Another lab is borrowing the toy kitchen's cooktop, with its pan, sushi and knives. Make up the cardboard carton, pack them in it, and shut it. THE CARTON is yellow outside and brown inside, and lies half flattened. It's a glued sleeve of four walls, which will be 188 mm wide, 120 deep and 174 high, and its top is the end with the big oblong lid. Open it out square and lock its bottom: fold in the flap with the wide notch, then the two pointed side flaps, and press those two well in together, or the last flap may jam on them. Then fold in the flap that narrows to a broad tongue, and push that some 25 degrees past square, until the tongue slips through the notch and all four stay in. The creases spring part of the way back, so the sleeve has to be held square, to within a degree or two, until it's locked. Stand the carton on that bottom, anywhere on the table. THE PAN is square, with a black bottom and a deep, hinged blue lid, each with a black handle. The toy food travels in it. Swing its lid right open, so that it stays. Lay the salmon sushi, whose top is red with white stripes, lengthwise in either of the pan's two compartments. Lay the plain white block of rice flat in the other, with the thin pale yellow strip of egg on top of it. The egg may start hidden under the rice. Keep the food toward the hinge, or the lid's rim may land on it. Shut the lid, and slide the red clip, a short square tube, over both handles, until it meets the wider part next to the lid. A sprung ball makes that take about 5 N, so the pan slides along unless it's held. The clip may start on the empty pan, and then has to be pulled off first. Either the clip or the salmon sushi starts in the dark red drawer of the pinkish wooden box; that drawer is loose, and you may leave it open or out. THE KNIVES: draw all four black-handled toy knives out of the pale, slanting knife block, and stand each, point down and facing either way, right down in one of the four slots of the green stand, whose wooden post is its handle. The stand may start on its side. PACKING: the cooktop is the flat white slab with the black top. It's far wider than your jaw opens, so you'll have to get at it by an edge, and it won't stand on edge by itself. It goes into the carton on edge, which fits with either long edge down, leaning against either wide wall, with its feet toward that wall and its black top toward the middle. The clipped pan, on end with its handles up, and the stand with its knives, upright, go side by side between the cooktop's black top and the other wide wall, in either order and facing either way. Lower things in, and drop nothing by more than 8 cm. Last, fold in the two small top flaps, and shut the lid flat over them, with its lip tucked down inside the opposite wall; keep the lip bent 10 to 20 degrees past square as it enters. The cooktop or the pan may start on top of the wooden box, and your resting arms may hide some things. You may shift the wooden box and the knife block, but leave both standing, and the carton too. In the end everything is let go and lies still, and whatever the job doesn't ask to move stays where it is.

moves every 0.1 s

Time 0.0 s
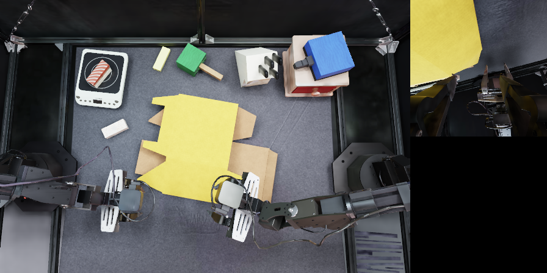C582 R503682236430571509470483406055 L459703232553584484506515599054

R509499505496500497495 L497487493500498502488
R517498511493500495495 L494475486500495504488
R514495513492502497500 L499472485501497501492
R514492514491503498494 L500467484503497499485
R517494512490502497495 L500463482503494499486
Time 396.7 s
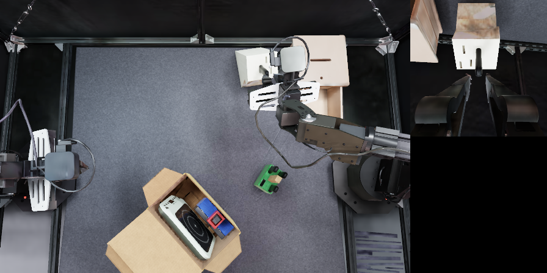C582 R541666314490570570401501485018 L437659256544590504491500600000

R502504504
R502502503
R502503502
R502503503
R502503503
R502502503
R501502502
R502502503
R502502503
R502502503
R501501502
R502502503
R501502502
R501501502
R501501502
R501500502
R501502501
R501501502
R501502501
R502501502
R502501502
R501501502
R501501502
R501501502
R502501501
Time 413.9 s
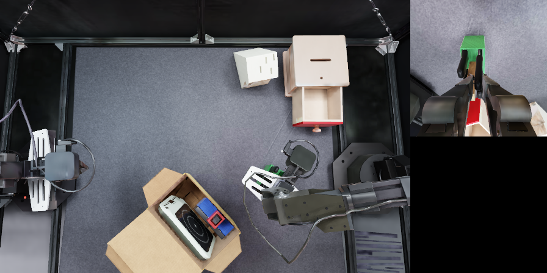C582 R543683246513598516415503553010 L437659255544590504491500600000

R498511501499500500514
R499506501499500500510
R499501499500499500507
hold
hold
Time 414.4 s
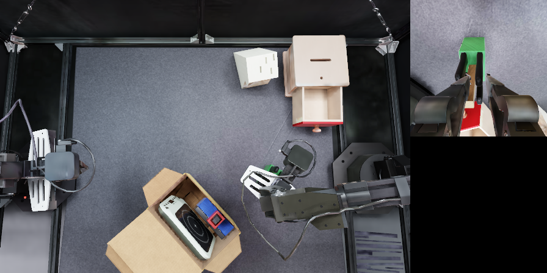C582 R543685247514598515416504554019 L437659255544590504491500600000

hold
R497488498
R495475496
R493460495
R493450494501499501500
R499461494507499498509
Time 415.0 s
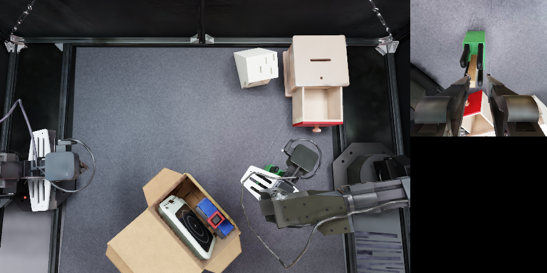C582 R542674246517597517416506554020 L437659255544590504491500600000

R503476494514498495509
R506487493517498493508
R506491493518497493500
R504498499512498496500
R502504502506499499500
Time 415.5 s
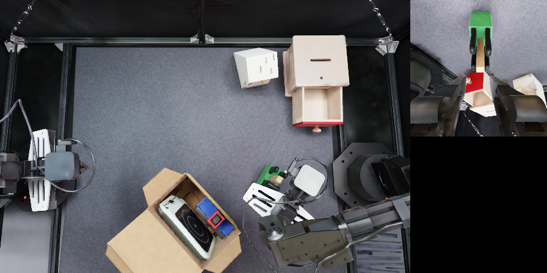C582 R545670244526589537415503552029 L437659255544590504491500600000

R501508504
R502508505
R502509504
R502508505
R503507506
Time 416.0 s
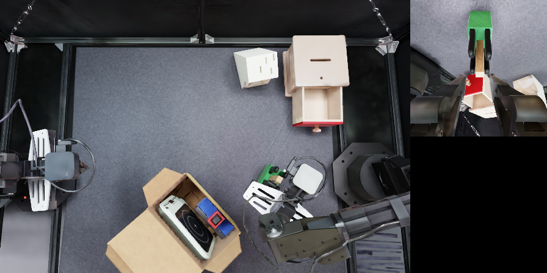C582 R546674246526589538415502552029 L437659255544590504491500600000

R502507505
R501503504
R501501503
R500499503
R500498502
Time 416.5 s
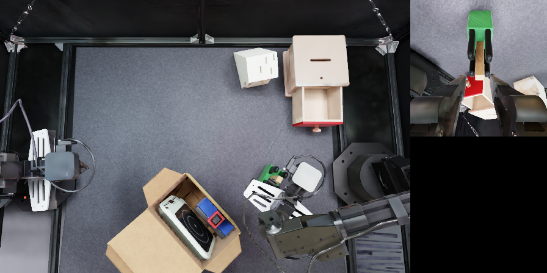C582 R546676246526589538415503552029 L437659256544590504491500600000

R501499502
R500499502
R500498502
R501498502
hold
R500497501
R499498501
R500498502
R499498501
R500498501
R500498501
R499498502
R500498502
R500498501
R500498501
R500498502
R500498502
R500498502
R500498502
R500498501
R499498502
R500498502
R502505504
R505513508501499502500
R507517511
R506517511501498503500
R504510508
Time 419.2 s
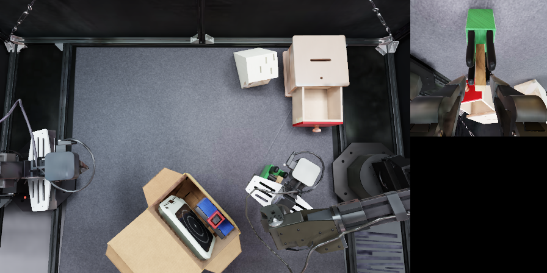C582 R549682249525589539414502550029 L437659255544590504491500600000

R502503505
R501498503501501501471
R500498502501501501471
R499497501500501501484
R499497502500501501487
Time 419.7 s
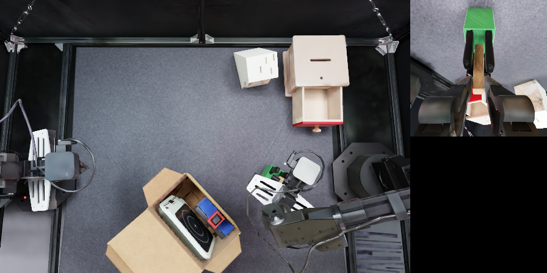C582 R549683250524589540414501550014 L437659256544590504490500600000

R500498501500501501487
R499497501500500501487
R500498501
R500498501
R499482501
R500468502
R495454500500497502490
R491447499500494503490
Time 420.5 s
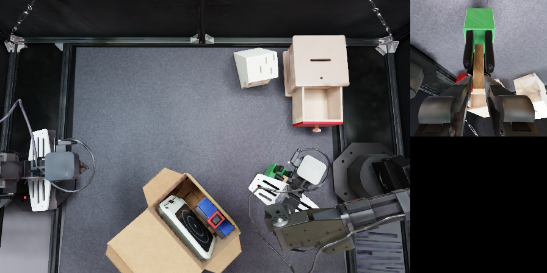C582 R549674250525588540413503549014 L437659255544590504490500600000

R483446497500486503490
R477447495500480503490
R467447493499477504490
R462448493500477504490
R459450492500477503490
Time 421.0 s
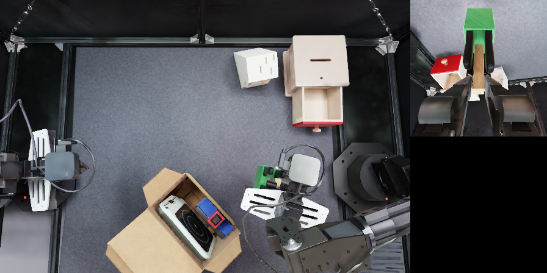C582 R538654249512589545402502521014 L437659255544590504490500600000

R457451491500477503490
R455452491500477504490
R455453491500477504490
R457460491500479505490
R460466491500481505490
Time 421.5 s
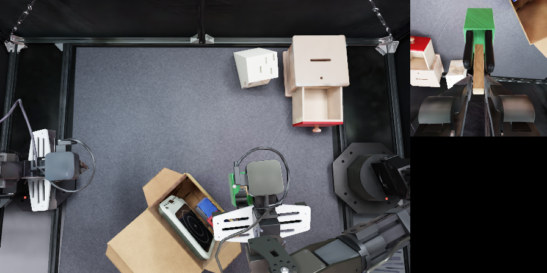C582 R519637245495589546401502486014 L437659255544590504490500600000

R467473493500485505490
R466480493501484504490
R461487493501481503490
R458489492501478504490
R457489494500477505490
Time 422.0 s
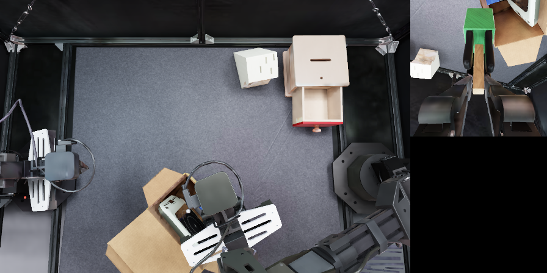C582 R503634241482588543410502457014 L437659255544590504491500600000

R460489496500478505490
R463491497500478504490
R476490498500486505490
R484497499499490504490
R488502499499491504490
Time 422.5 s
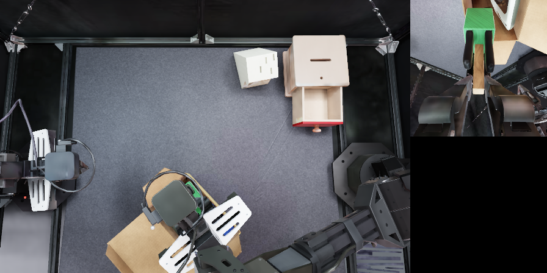C582 R491636239471588537423502436014 L437659255544590504490500600000

R490505500500492503490
R495502502499495503490
R499499502499498504490
R502494502499499504490
R502491502499500505490
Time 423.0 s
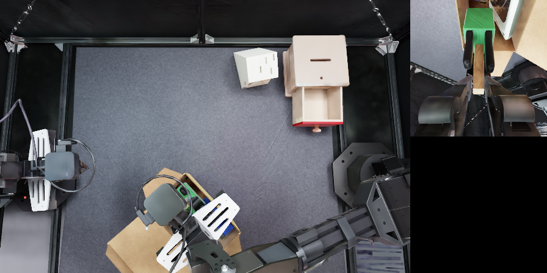C582 R489644238471589535428504431014 L437659255544590504490500600000

R502490502499501505490
R501489504499501506490
R501490503499500505490
R501487503499500506490
R501486502499500505490
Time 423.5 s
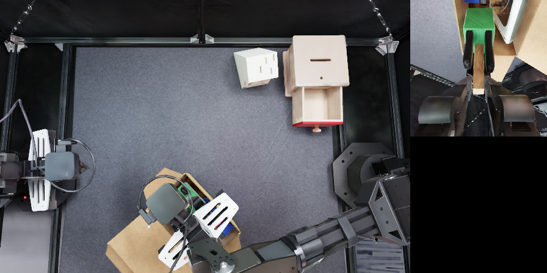C582 R489647238471589535428504431014 L437659255544590504490500600000

R501482503499501506490
R501482503499501505490
R501481503499501505490
R501481503499500505490
R501482503499500505490
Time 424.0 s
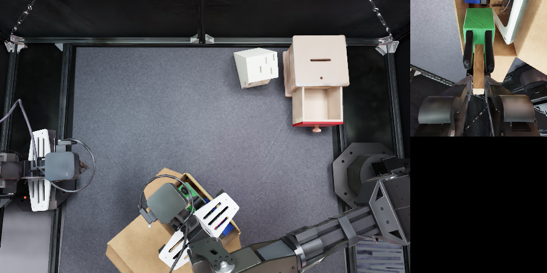C582 R489647238471589535428504431014 L437659255544590504490500600000

R500482502499500505490
R500481502499500506490
R500482502499500505490
R501481502499500505490
R501481503499500505490
R501482502499500505490
R501481504500500505490
R501480503499500505490
R501481502499500505490
R501481503499500505490
R501481503499500505490
R500480503499500506490
R500481503499500506490
R501481502499500506490
R501481503499500505490
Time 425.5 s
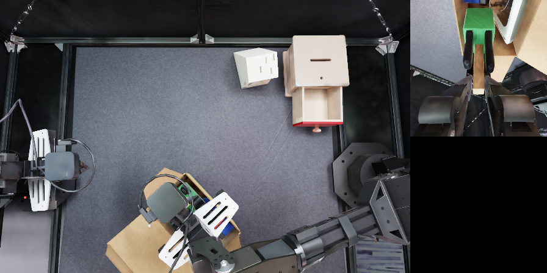C582 R489648238471589535428503431014 L437659255544590504490500600000

R501481502499500505490
R501481503500501505490
R500480503499501505490
R501481502499500505490
R500480501499500506490
R499480500499500506490
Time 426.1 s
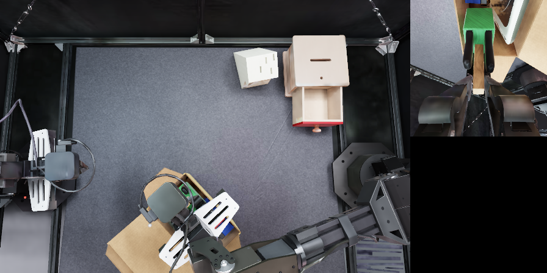C582 R489648238471589535428504431014 L437659255544590504490500600000

R500481502499500505490
R500480501499500506490
R500480501499500506490
R501480501499500505490
R501481503500500505490
R500481503499501505490
R500481502499500505490
R500481502499500505490
R499481502499500506490
R499481501499500506490
R499482505499500506490
R500485505499500506490
R500484507499500507490
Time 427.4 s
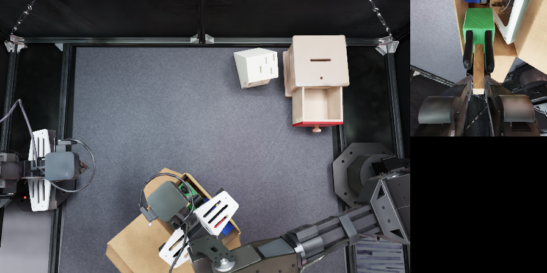C582 R489648239470589535428503431014 L437659255544590504490500600000

R501487508499500506490
R501485509498500507490
R501485507498501507490
R501487508498501507490
R501489507499500506490
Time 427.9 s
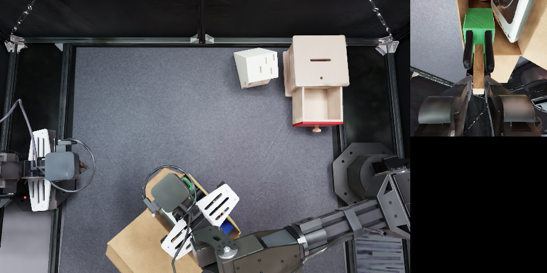C582 R489650241468588534428501431014 L437659256544590504490500600000

R501489505499500506490
R500488504499501506490
R500488503499501505490
R500488503499501505490
R500490503499500505490
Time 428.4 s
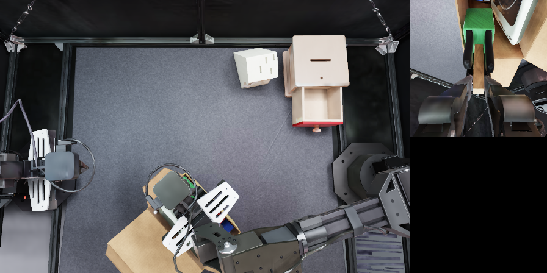C582 R489653242468588534428500431014 L437659256544590504490500600000

R500491503499500505490
R500488502499500506490
R500489503500501505490
R500489502499501505490
R500489502499500505490
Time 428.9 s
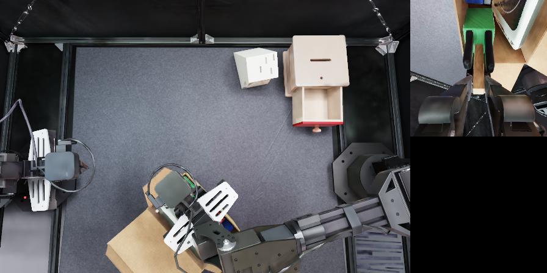C582 R489656242468588534428500431014 L437659256544590504490500600000

R499490501499500505490
R499489502500501505490
R499489503500501505490
R499491502500500505490
R499492502499500505490
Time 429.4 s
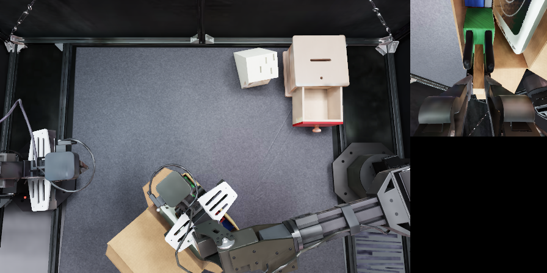C582 R489660242468588534427501431014 L437659256544590504490500600000

R499489501499500505490
R498489502499500506490
R499489502499500505490
R499489503500500505490
R499488502500500505490
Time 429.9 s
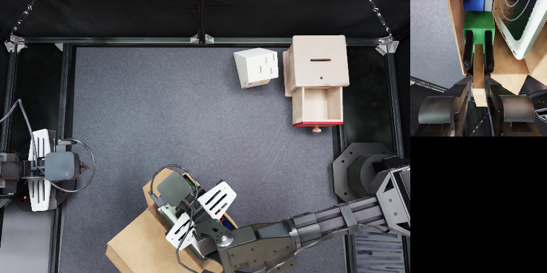C582 R489663242468588534428500431014 L437659256544590504490500600000

R498491501499500505490
R498490502499501505490
R498491502499501505490
R498490501499500505490
R498491502500500505490
